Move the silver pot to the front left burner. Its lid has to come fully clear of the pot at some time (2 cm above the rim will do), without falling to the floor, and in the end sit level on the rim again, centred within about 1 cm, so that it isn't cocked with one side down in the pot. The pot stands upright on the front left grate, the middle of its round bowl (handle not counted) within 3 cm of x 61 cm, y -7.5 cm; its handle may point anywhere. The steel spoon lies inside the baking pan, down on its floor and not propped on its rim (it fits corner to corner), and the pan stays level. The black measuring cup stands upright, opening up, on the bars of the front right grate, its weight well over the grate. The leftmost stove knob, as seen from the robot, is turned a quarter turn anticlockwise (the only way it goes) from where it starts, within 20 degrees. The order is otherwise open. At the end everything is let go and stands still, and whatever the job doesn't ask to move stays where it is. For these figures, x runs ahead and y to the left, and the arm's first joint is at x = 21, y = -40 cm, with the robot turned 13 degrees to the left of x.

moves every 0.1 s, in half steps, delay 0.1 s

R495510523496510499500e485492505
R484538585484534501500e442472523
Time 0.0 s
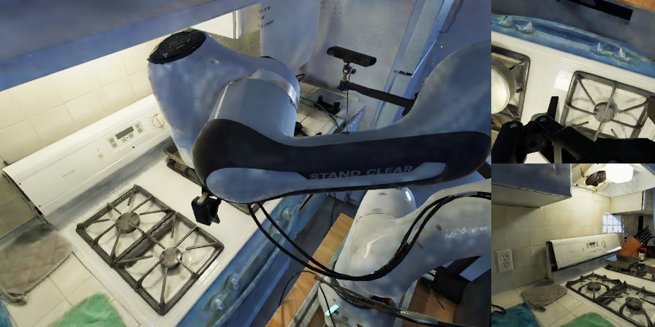C542 R489610340509598516463518409089e599543303

R482582672469568500500e389452552
R498632755459598502500e344440592
R501616709465580499500e365450586
R532638719464590497500e362458614
R553636695470588496500e381474620
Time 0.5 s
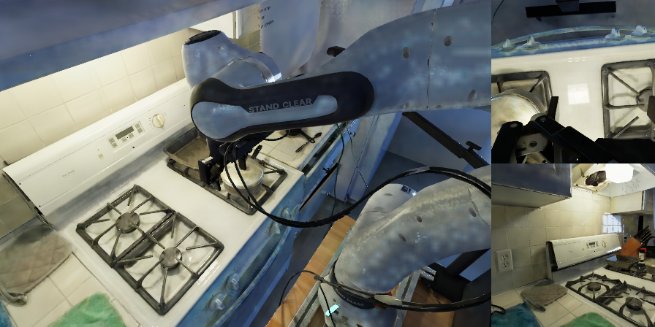C542 R491625373511599495429505430089e583536311

R554608663478578497500e409486603
R533568607486552499500e440494573
R503528552494528501500
R480498516500514502500
R477486503502508502500
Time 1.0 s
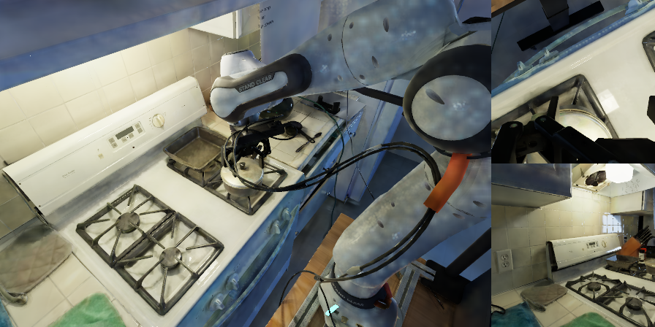C542 R502644396510597479409500459089e569533326

R481484502502506502500
R485488501
R490490500
R494494499
hold
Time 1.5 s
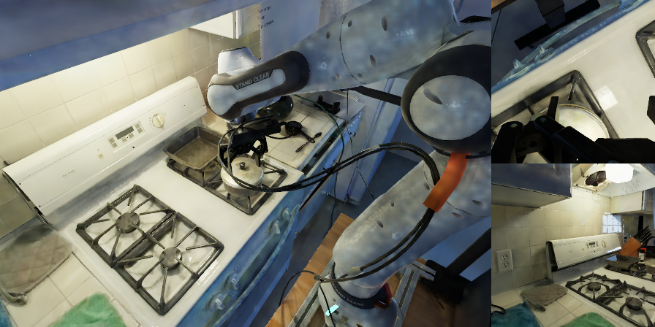C542 R499642397508598480408500461089e569533327

hold
hold
hold
hold
hold
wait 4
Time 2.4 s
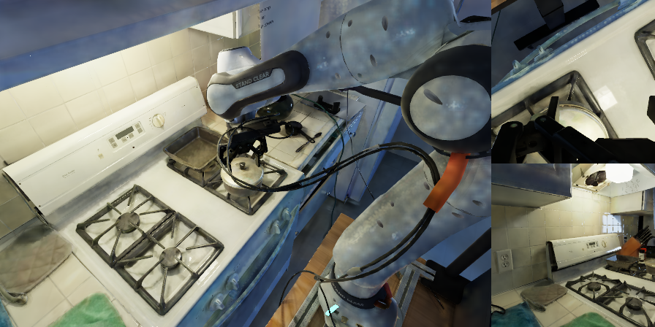C542 R499642397508598479407499462089e568533327

hold
R498500508498504502500e496500507
R494504529493514503500e482502529
R489510563485530503500e460504563
R488522606477546503500e435512603
R492540647469560504500e413526643
R502562684467570501500e396544672
R518582708466576497500e391566688
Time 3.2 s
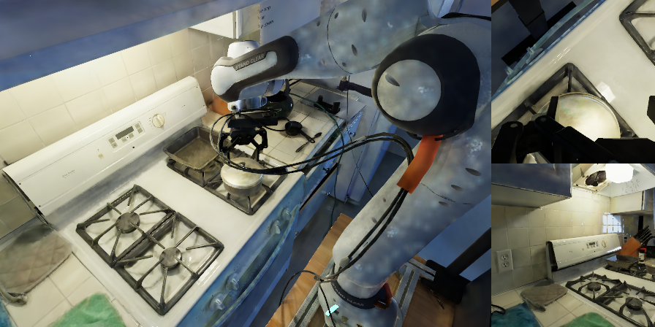C542 R498643408497595469401493485089e563535337

R533596713469574491500e395584690
R545602706474568488500e405598678
R547598684480558488500e422602657
R544584650486546489500e439594626
R532562609490532490500e457574589
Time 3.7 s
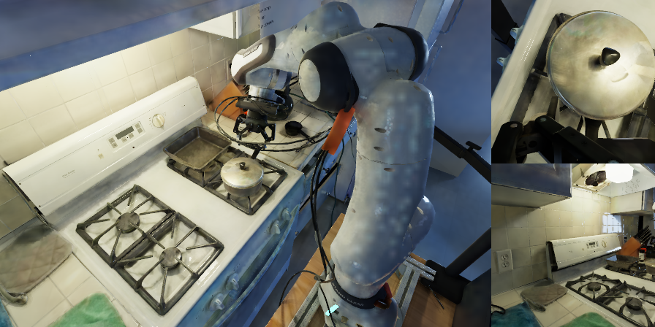C542 R505656439483589458404495527089e549545364

R517536567493518492500e474548556
R506516538497508493500
R502504521499504496500
R503500513
R506500509
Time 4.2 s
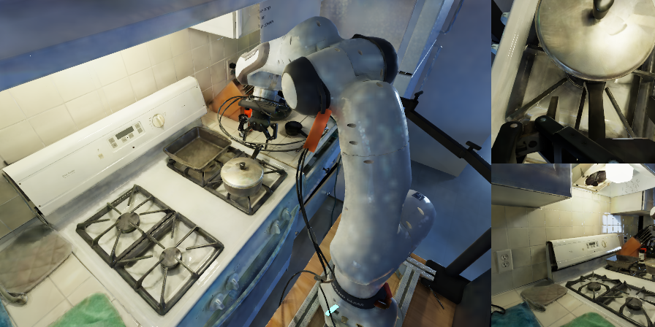C542 R508663452481588457408500539089e544554374

R509504508
R509506506
R509506506
R507504504
R505502503
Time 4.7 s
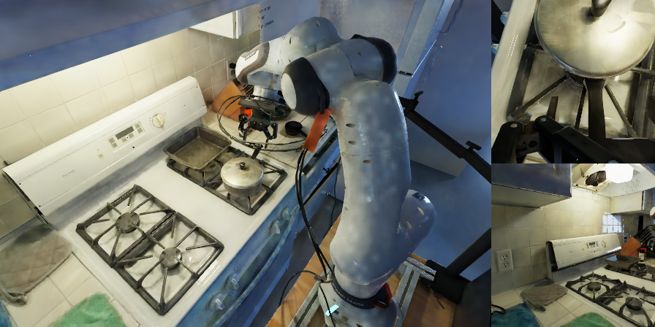C542 R508664453481588457408500540089e544554375

hold
hold
hold
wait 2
R497528487498500502460
R492550480498498502460
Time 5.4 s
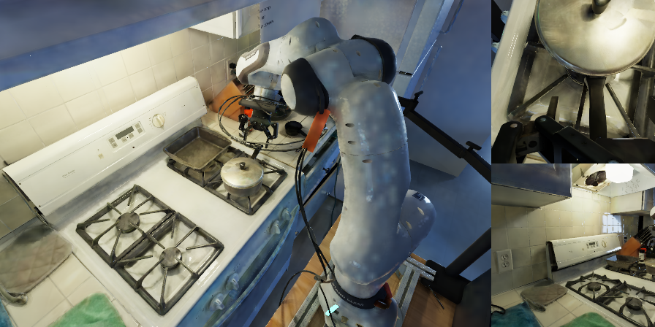C542 R509664453481588457408500540089e544555375

R487566473495498503462
R487558475497498504472
R486554481499498506482
R485546485503498507492
R487542485503498507500
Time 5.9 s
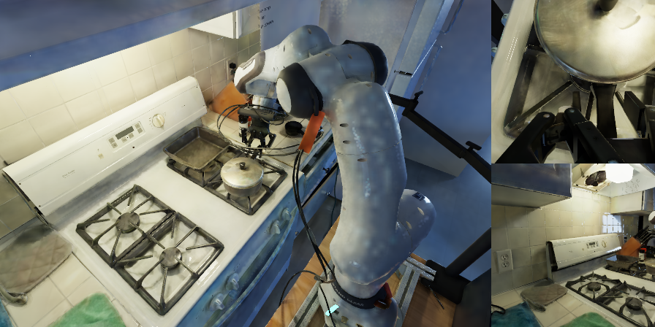C542 R508672449483586452408504540049e542558378

R487538485503498507500
R488534487503498507500
R488530489505498507500
R488528489505498507500
R490528490505498507500
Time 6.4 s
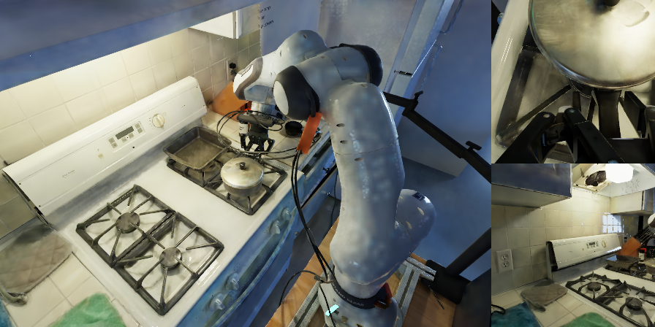C542 R507677448483585451408504539049e541559379

R490528490505500507500
R489524492505500507500
R491518494505500507500
R493514494505498505500
R493510496505498505500
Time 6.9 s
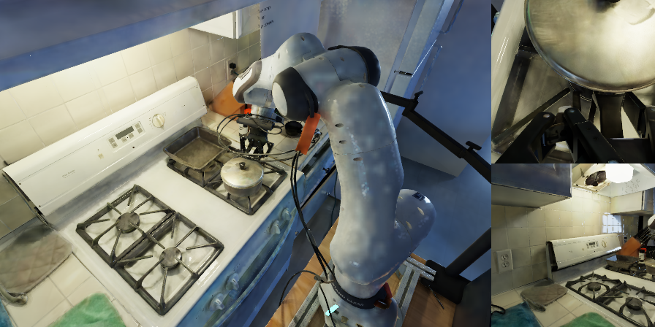C542 R507680447482585450408504539049e540560379

R493508496505498505500
R493508496505498505500
R495508495505500505500
R497504495
R499498496
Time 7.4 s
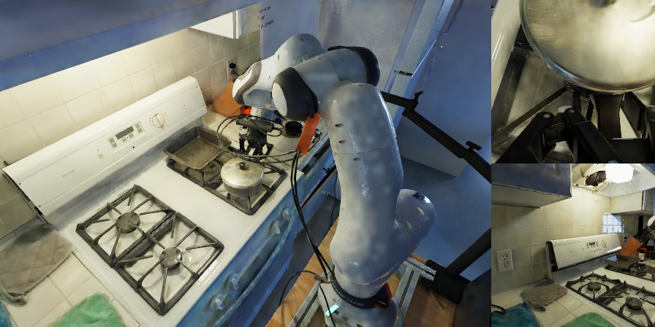C542 R506682447481586452408501538049e540560379

R499492496
R499490496
R498490498
R500494498
hold
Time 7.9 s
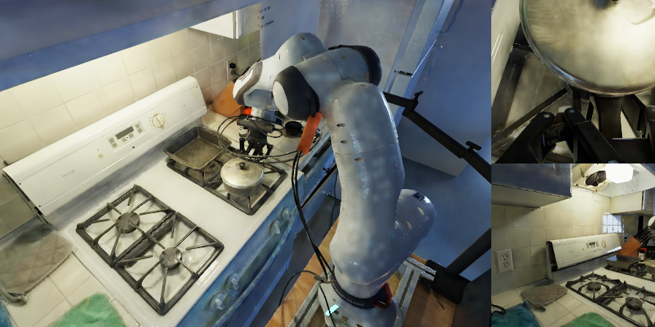C542 R506681446480586453408500539049e540559379

hold
hold
hold
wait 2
R502502498487506505487
R507500495473510511487
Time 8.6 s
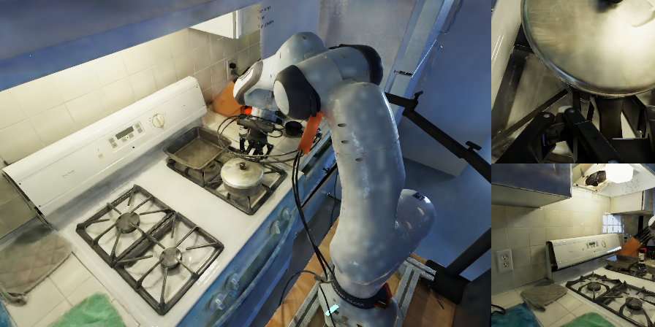C542 R506681446480586453408500539048e541559379

R512500492460514516489
R515502499453512521500
R511504506450510522500
R506506509450508524500
R501508515463504519500
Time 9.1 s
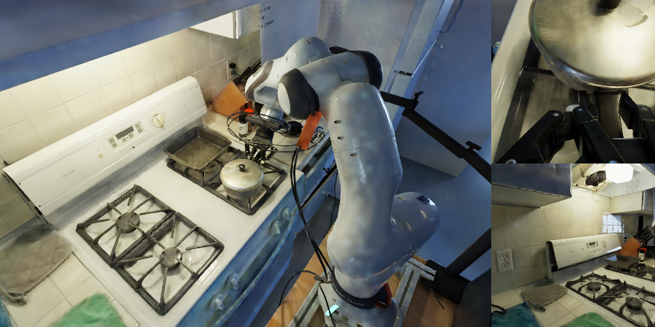C542 R508680442467571438412500547036e544564385

R499508516477500512500
R497506516489496506500
R494498511493496503500
R494494509495496503500
R496494507496496501500
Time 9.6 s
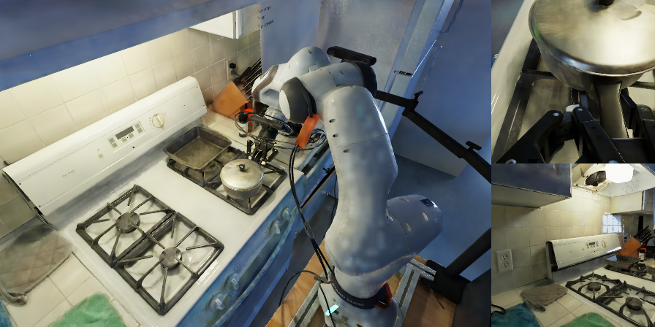C542 R508681443461562431413500549036e546572392

R500500510
R502502509
R503504507
R503502505
hold
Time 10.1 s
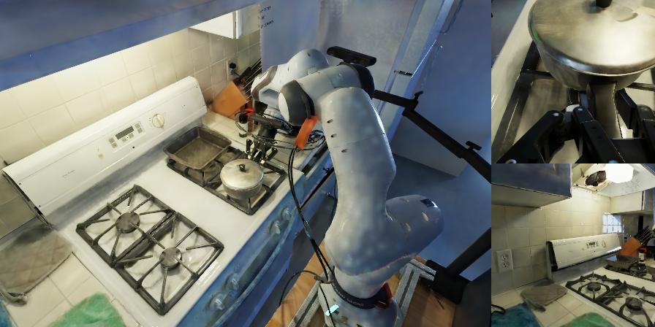C542 R508681444462560430412500548036e546574393

hold
hold
hold
hold
hold
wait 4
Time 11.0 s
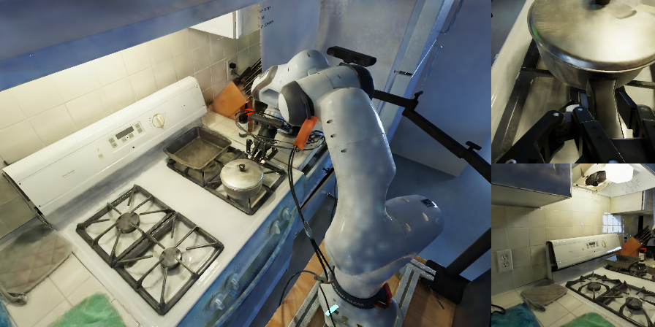C542 R508681445462560430412500548036e546575394

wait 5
R500498498500500500464
R501498496500500500464
R501500496500500500466
R501500496500500500475
R501500496500500500475
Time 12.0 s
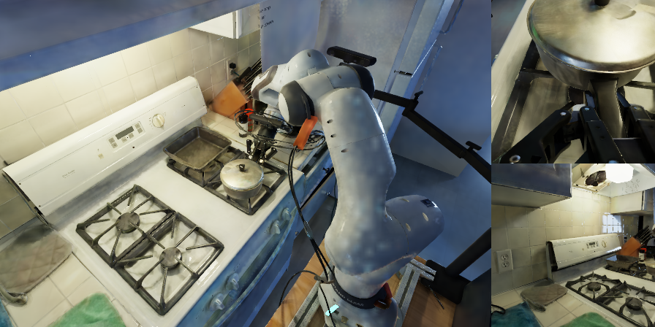C542 R507681445462560430412500548026e546575394

R501500496500500500475
hold
hold
hold
hold
R502482500
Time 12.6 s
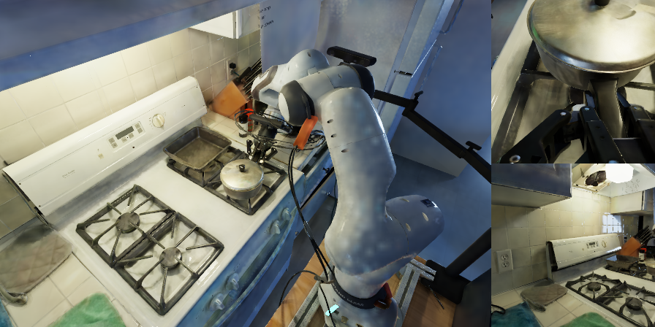C542 R508681444462560430412500548026e546574393

R502464502
R500434502
R500408502
R500418500
R501436496
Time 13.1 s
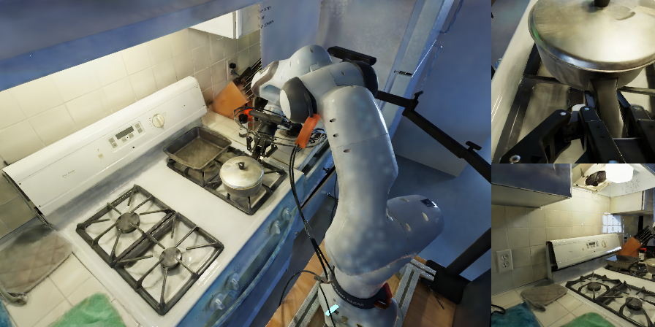C542 R507675445462561431412500548026e547572392

R503462495
R504480493
R504488493
R503488496
R502490500
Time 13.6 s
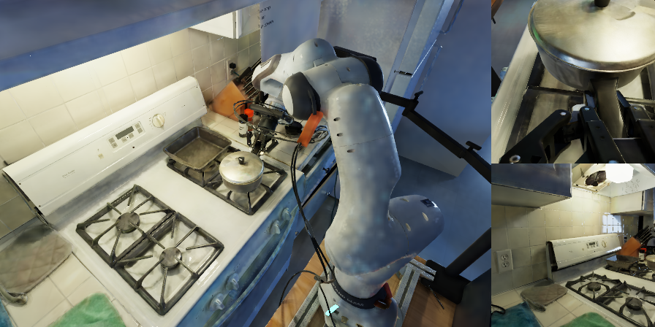C542 R508670444462561430412500548026e548568390

R499492504
R497494505
R494494507
R494496507
R497498505
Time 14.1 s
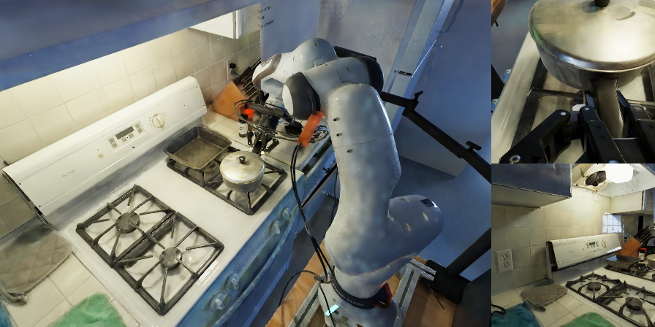C542 R508669444462560430412500548026e548568390

R497500504
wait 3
R480494479
R462488457
R444480435
R452480437
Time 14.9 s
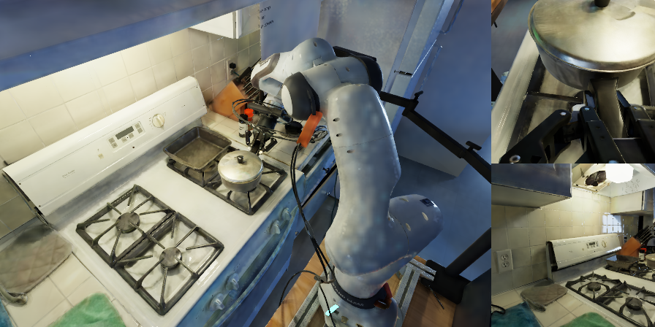C542 R505668442462560429412501547026e547568389

R449482430
R450486426504506501490
R445488419504506501490
R455492431504506501490
R452494427506504501490
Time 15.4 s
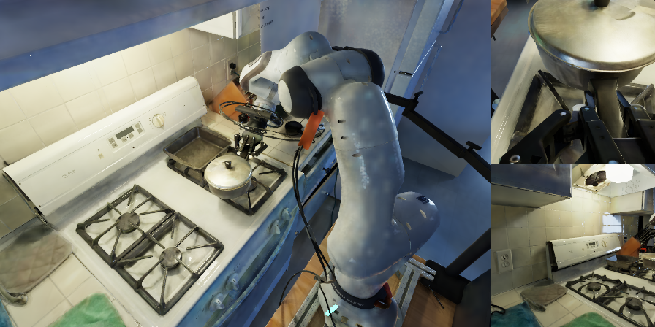C542 R495664431463559428411502546026e544561382

R450498426506506501490
R444500419506506501490
R455500431504506501490
R454502427504504501490
R452502427506504501490
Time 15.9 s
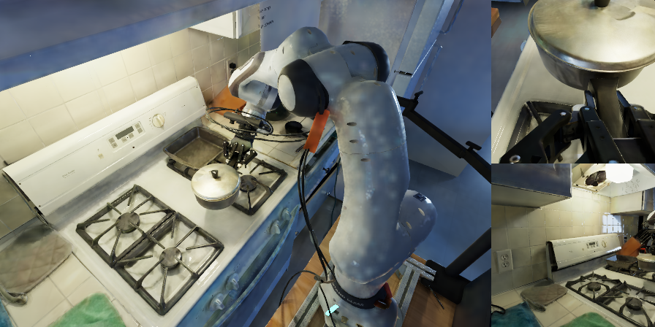C542 R485663419463559428411501546026e542555375

R445502421506506501490
R457502434506506499490
R455500431506504499490
R454500429506504499490
R447500423506504501490
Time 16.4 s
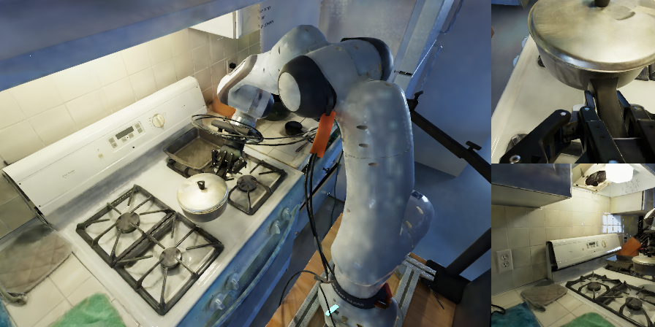C542 R476664407463559428411501546026e541552369

R456502436506504501490
R457502434506504499490
R455502431506506499490
R448502426506506499490
R458500436506506501490
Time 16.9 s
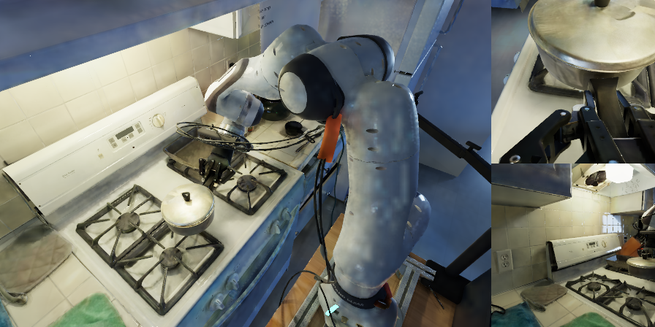C542 R466664396463559428411501546026e540549364

R457502434506504499490
R455504433506504499490
R450506428506504499490
R459506440506504501490
R463524443506504501490
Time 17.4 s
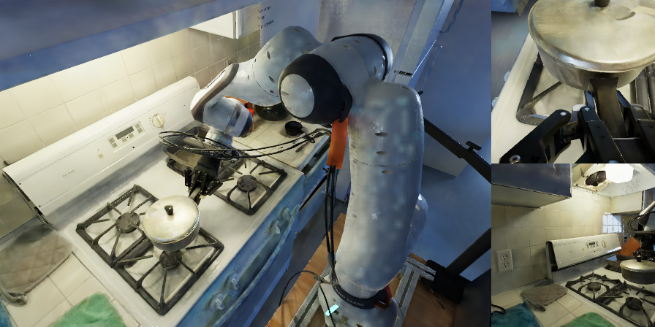C542 R456664383463558428411501547026e538547360

R466542448506504501490
R474544460506506499490
R485566474506504499490
R492586488506502499490
R498576500506502501490
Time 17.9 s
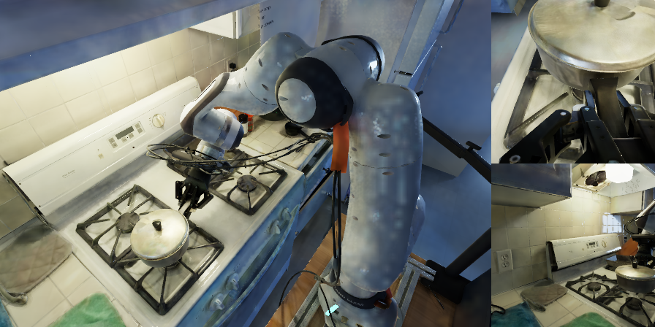C542 R451669375463559428412502548026e535548358

R500572502505502503490
R499560504505500503490
R495544505507500506490
R495530505507498506490
R492520507507498506530
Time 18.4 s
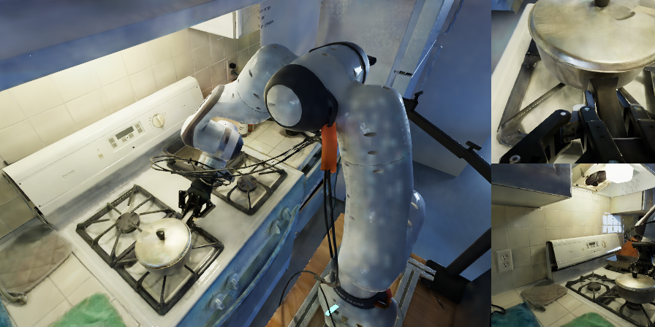C542 R451679374462559429413503549026e532551361

R492514507507498506530
R491514506507498506530
R495516505507498504522
R504484509506498501513
R511452517506498501500
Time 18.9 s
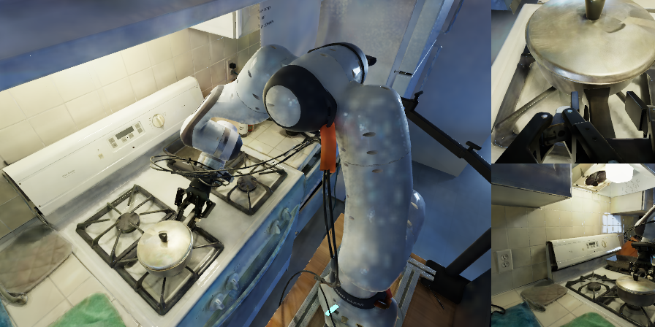C542 R450678374461559429413501549054e532551361

R515418524
R521392525
R526414520
R526446512503500495500
R524482503502500492500
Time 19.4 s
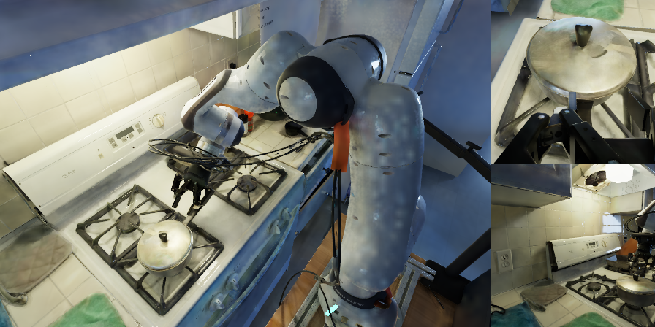C542 R449665378459559430413497549056e537547358

R526504495500498492500
R526512493500498492500
R526512495500498492500
R521508498501500494500
R514504501
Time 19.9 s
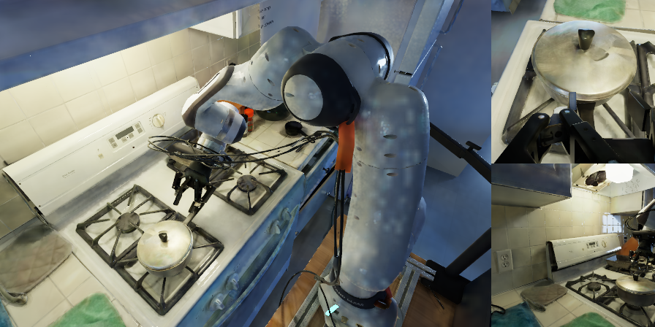C542 R451663378461559430412499548056e538546356

R506500501
R502496500
R500496500
hold
hold
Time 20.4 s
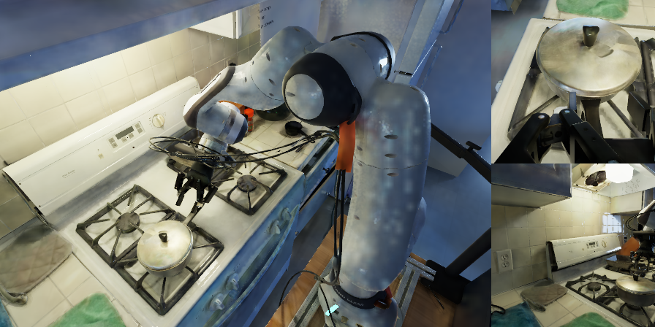C542 R452664378461560430413500548056e539545356

hold
hold
R498504502
R498504502
R498502502
hold
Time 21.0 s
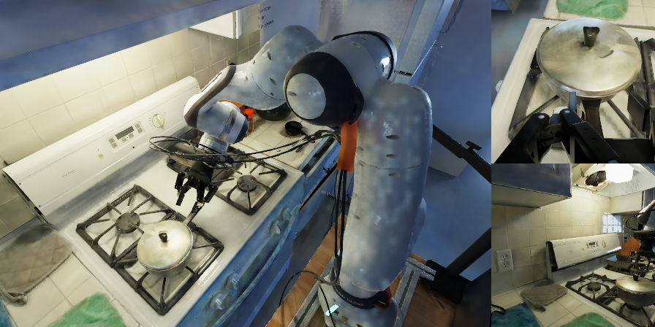C542 R453663378461560430413500549056e539545355

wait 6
R485498472512498492500
R474494448523498486500
R471488435526498483500
R468484418530498482500
R474486421532500482500
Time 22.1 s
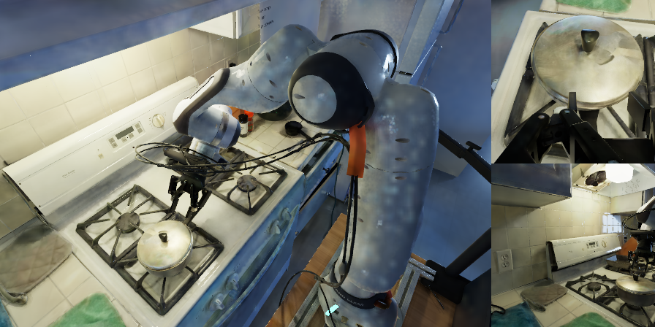C542 R448664372465569436412500548056e540543351

R482492431530500482500
R493496454521502488500
R497502465517502489500
R499510475514502491500
R499514477514502491500
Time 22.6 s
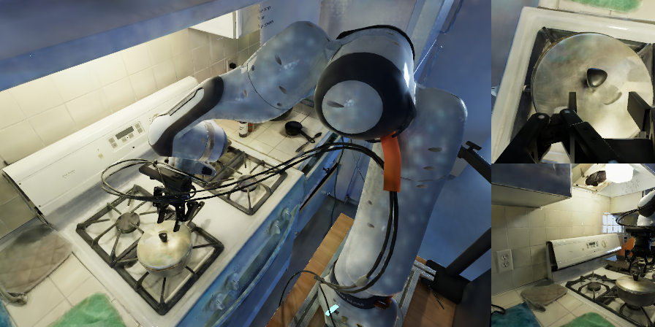C542 R443662361472581449412500547056e543539342

R495514476512500490500
R495510476510500492500
R496508481508500491500
R497508483508502493500
R497508485508502493500
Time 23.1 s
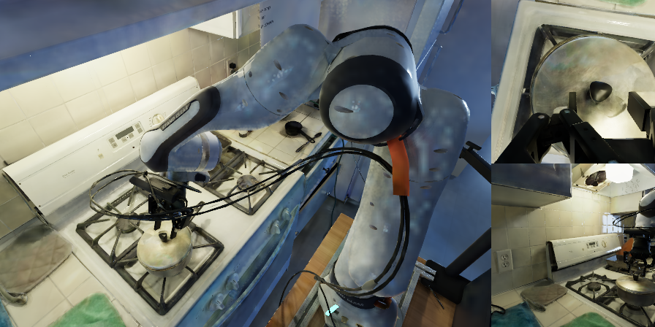C542 R441664357476586455412500547056e542539339

R497508483508500493500
R501506488505500495500
R502504492
R505504497
R506504499
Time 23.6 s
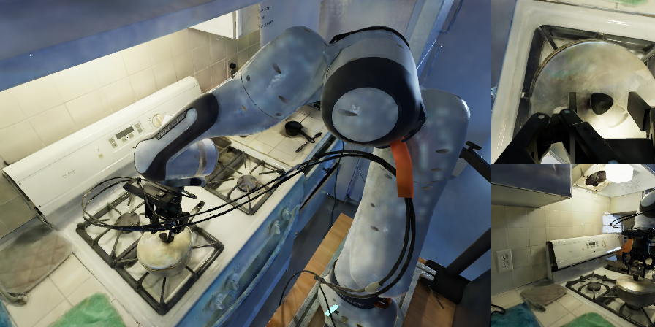C542 R440665355478588458412500548056e542539338

R506504499
R506502499
R504500501
hold
hold
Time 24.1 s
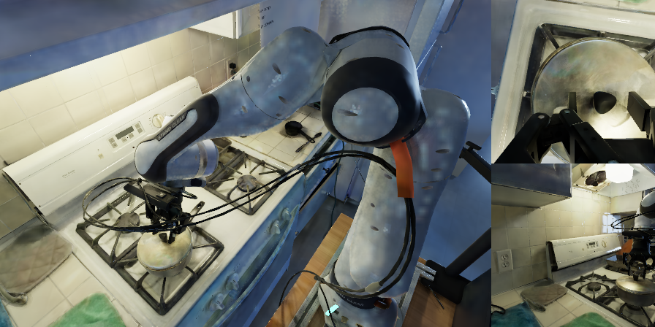C542 R441666355478588459412501548056e542539338

hold
R502500500500500500460
R502500500500500500460
R502500500500500500460
R500500500500500500460
R500500500500500500466
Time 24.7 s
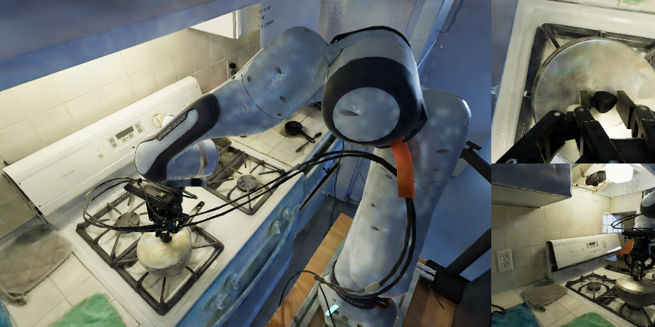C542 R441665355478588459412501548030e542539338

R500500500500500500476
R500500500500500500477
R500500500500500500477
R500500500500500500477
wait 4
R500452500
R500404500
R498406498
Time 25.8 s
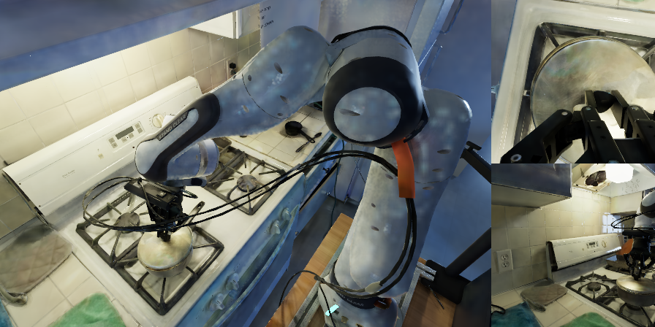C542 R441664355479589459412501548023e543538338

R497422495
R497456495
R499484496
R499498496
hold
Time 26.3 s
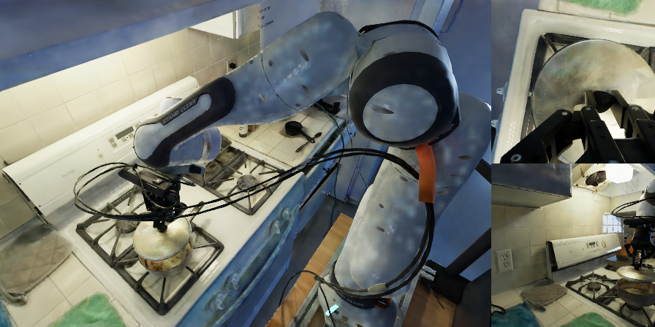C542 R441653355477589460413499548023e549536335

hold
R496500501
R493498503
R493498503
R491498502
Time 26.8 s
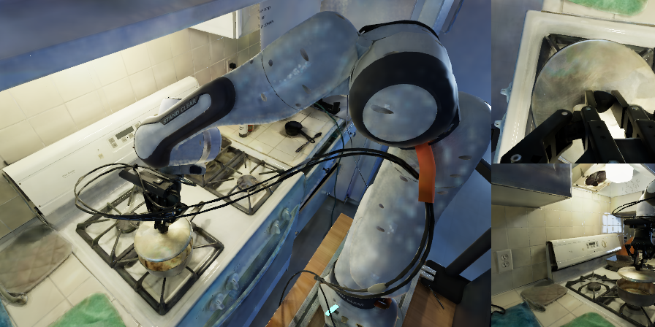C542 R442653354478589459412501548023e549536335

R493500503
R495502503
hold
hold
hold
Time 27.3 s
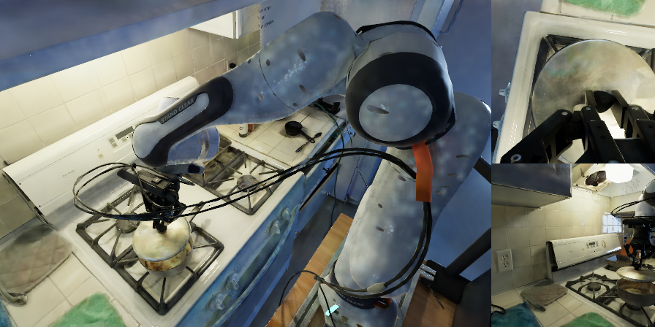C542 R441654355478589459412501548023e548536335

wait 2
R500518500
R500534498
R498544498
R496548499
R492544498
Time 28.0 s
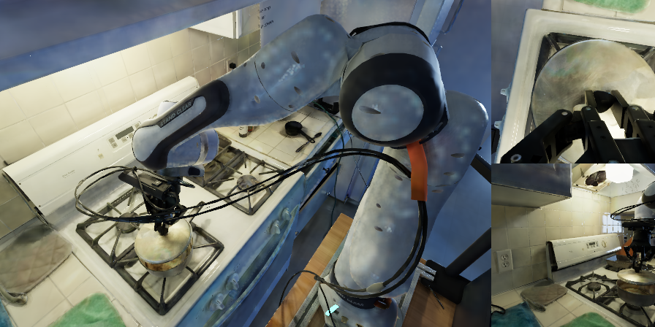C542 R441657354480589458412503548023e547537336

R490536498501500506490
R489530496501500506490
R489524496500500508490
R487522495502500509490
R487522495502500509490
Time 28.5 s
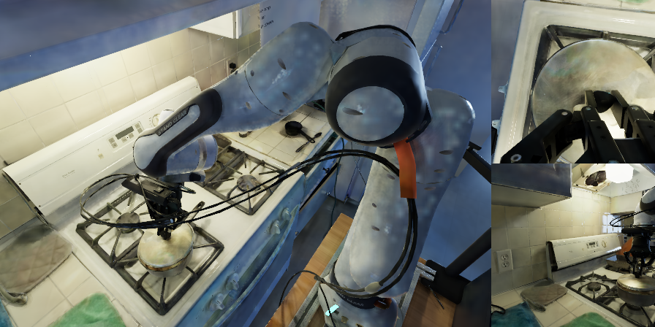C542 R442663355482589458412505548023e543538338

R489520494502500509490
R489516494500500508490
R491512494500500508490
R491508494502500509490
R491506496502500509490
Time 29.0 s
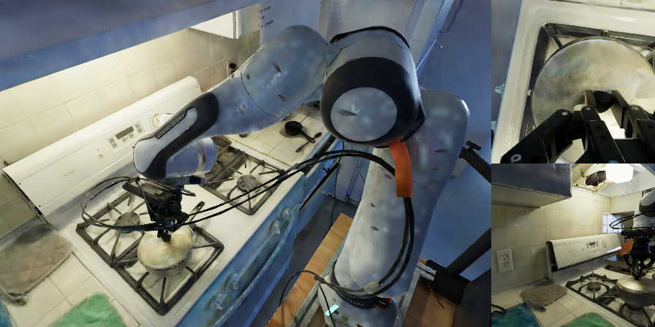C542 R441665355481589458412504548023e542539339

R491506496502500509490
R491506496502500509490
R495506495
R501506494
R505502495
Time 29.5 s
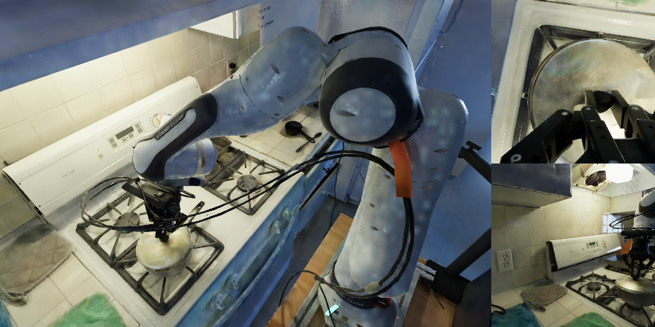C542 R440665355478588458412501548023e541539339

R505502497
R507502497
R507500497500500498526
R507500497500500498526
R507500497500500498526
